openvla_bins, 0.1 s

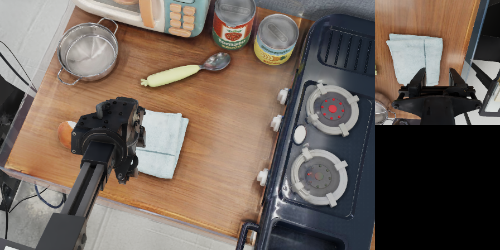R -81 47 741, -1 36 93, -18 92 -36, 45. Camera 771, 0 -34 -94

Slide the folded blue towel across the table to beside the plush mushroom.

129 126 126 128 127 129 205
